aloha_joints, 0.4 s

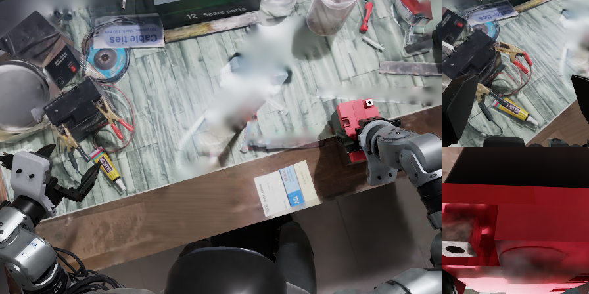R joints -58 -68 46 7 -90 -58 14, 310 -222 67, 34 9 -93, -25 97 0, 69. L joints -5 48 54 -42 1 85 -82, 220 286 194, 75 -30 -59, -34 -94 5, 82. Camera 159 1 864, 13 6 -99, 4 -100 -5
[-0.088, 0.833, 0.937, -0.726, 0.010, 1.477, -1.434, 1.00, -1.014, -1.193, 0.811, 0.115, -1.565, -1.018, 0.252, 0.84]

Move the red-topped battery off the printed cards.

[-0.088, 0.833, 0.937, -0.726, 0.010, 1.477, -1.434, 1.00, -1.045, -1.204, 0.791, 0.103, -1.558, -1.005, 0.256, 0.35]
